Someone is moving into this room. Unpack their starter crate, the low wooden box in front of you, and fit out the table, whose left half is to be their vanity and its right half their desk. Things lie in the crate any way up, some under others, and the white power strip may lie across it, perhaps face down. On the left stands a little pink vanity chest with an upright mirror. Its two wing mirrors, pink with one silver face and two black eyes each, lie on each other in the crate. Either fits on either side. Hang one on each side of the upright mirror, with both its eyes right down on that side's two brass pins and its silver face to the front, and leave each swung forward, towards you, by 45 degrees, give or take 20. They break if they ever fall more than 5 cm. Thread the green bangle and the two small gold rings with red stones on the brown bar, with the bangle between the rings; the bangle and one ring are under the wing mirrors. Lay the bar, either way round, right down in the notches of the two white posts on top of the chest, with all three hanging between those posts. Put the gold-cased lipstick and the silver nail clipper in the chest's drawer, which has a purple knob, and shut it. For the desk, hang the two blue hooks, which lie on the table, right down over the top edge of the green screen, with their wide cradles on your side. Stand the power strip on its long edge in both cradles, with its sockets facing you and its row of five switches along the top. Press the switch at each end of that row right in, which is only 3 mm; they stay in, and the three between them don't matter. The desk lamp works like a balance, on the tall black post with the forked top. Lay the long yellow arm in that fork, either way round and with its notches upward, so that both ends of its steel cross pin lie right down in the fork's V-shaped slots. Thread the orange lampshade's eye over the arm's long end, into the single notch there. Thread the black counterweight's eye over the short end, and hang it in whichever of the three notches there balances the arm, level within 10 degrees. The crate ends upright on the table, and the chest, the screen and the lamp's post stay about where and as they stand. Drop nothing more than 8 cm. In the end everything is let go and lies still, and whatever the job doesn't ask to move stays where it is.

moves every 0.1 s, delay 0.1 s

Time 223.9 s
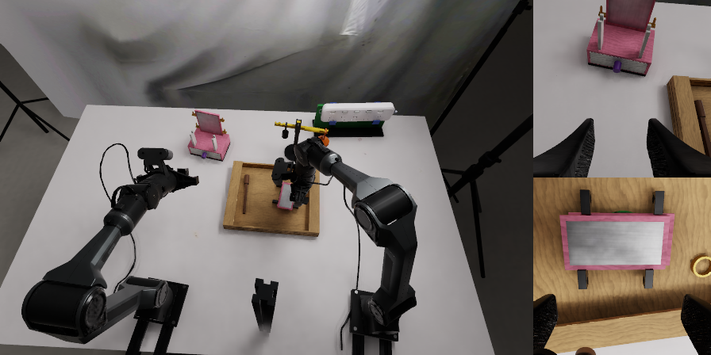C559 R530714364499600502523498597092 L440684364512568572599491492038

R501501498 L477490480494495504500
L480491483495496504500
L483491485495496503500
L484491486496496503500
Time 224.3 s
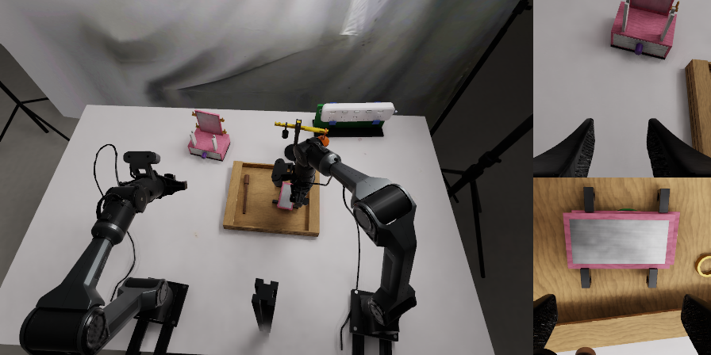C559 R530714363499600501523499597092 L432681357506574568600494498038

L486492488497497503500
L488493490497497503500
L490494493498498503500
L490494494498498503500
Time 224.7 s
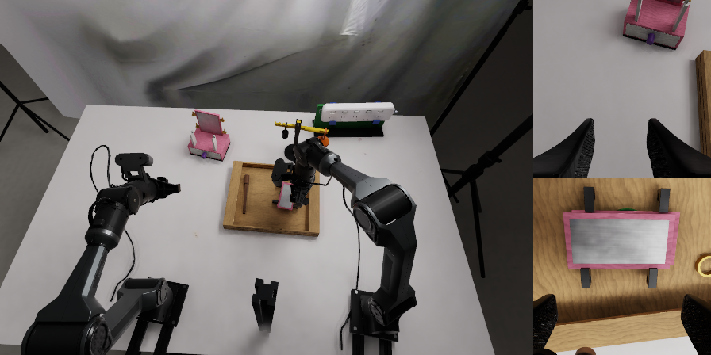C559 R530714363499600501523499597092 L429680353502577564600496501038

L490494495499498502500
L491494495499498502500
L492494495499498502500
L494495497
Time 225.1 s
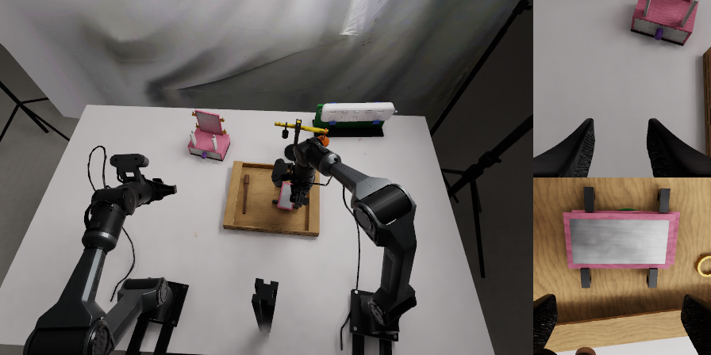C559 R530714363499600501523499597092 L427679351500578563600497503038

L495496499
L496496501
L496496502
L496496502
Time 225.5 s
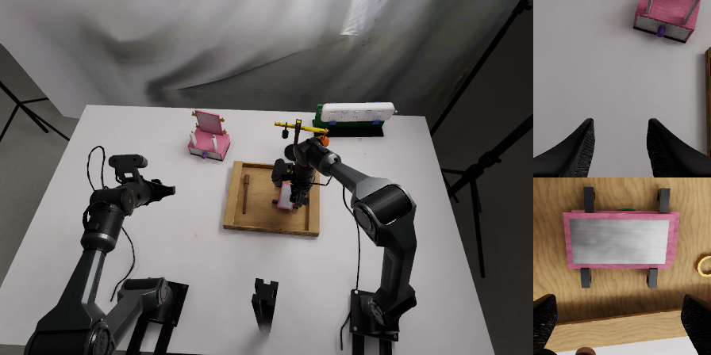C559 R530714363499600501523499597092 L426678350499578562600498504038

L497497502
L498498501
L498499501
hold
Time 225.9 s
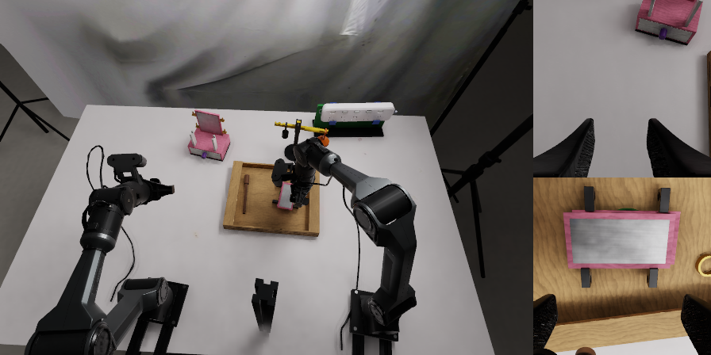C559 R530714363499600501523499597092 L425677350498578562600499504038

hold
hold
hold
R500511500499500502500
R501520501
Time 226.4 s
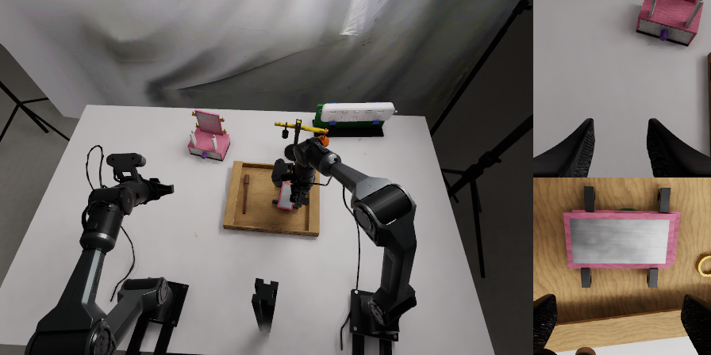C559 R530714363500600501523499597092 L425677350498578563600499504038

R501524501499500503500
R500521504500500504500
R500516505500501504500
R499512505501501503500
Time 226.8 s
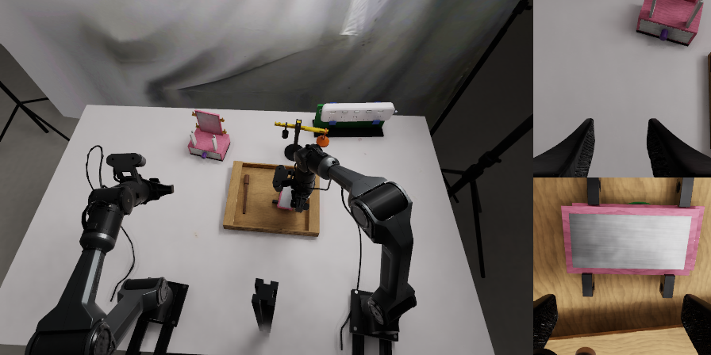C559 R531721362499600499522502597092 L425677350498578563600499504038

R499510505
R498509504
R498509504
R498509504
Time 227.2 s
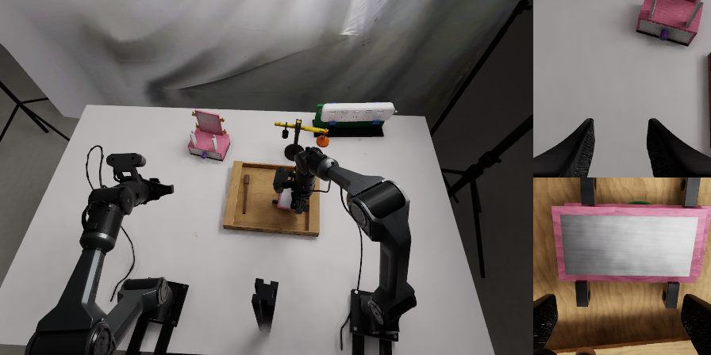C559 R531725362498600499523502597092 L425677350498578563600499504038

R498509504
R498506504
R499503503
R499501503
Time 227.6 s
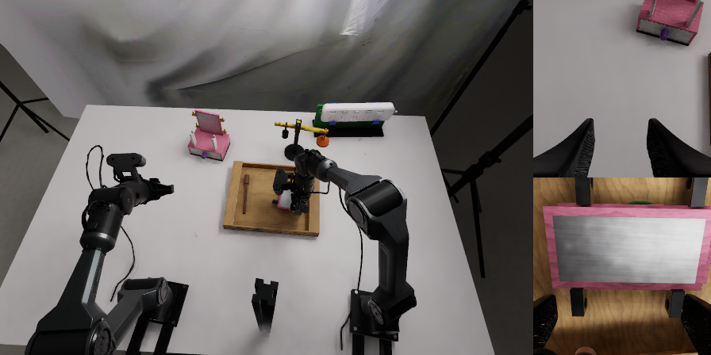C559 R531727362498600499523502597092 L425677350498578563600499504038

R499500503
R498500504
R498500504
R499500503
R500500502
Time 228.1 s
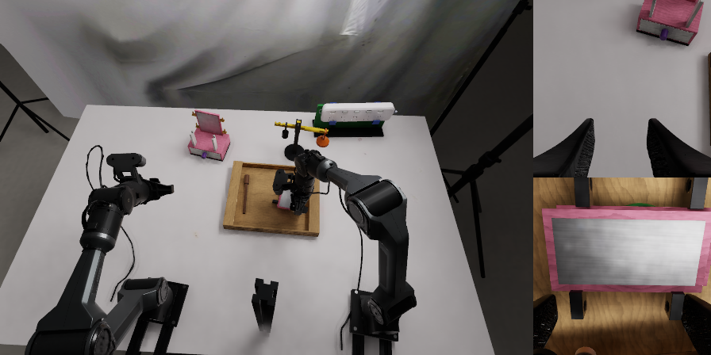C559 R530727362497600499523501597092 L425677350498578563600499504038

hold
hold
R500500500499500500460
R500500500499500500460
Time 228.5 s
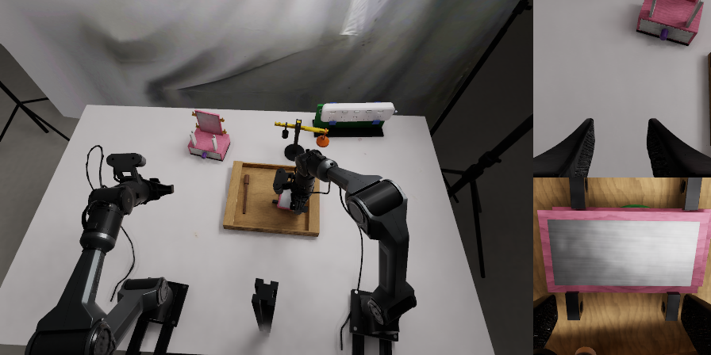C559 R530727363497600500523501597085 L425677350498578563600499504038

R500500500500500500460
R500499500500500500460
R500500500500500500460
R500500500500500500460
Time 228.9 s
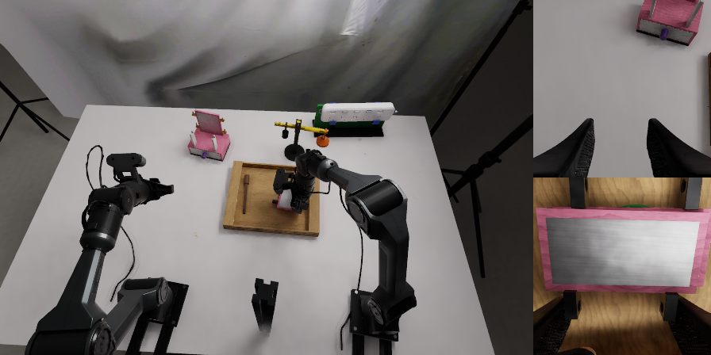C559 R530728363496600500523501597072 L425677350498578563600499504038

hold
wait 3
R500485500 L513497506499503495486
R500470499 L526495512498506490486
R500462499 L531493515498507488492
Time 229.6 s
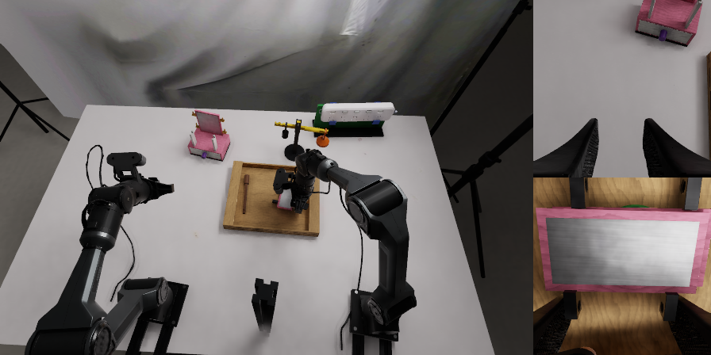C559 R530727363497600499523502597072 L426677351500578562600497503029

R496454502503501504490 L538493516497508485500
R491453504505502508490 L541492517497509484500
R490460503505502509490 L537492514497508485500
R485460504506502511490 L539492514498508485500
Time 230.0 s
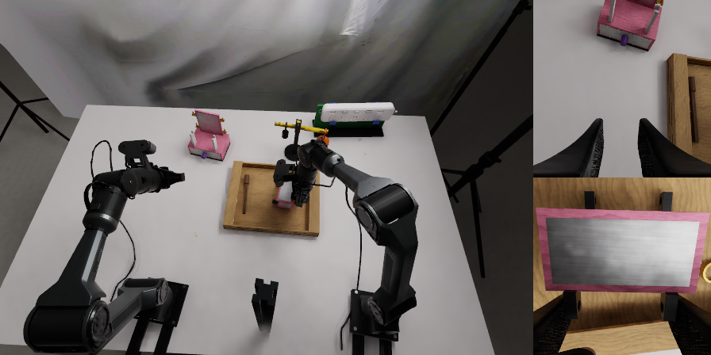C559 R529714363492600502524500597072 L437675357517579559598482496025

R480459505507502513490 L541491515497509484500
R481463506507502513490 L537492513497508485500
R478462507508502514490 L538491513497509485500
R475460507508502514490 L540491513497509484500
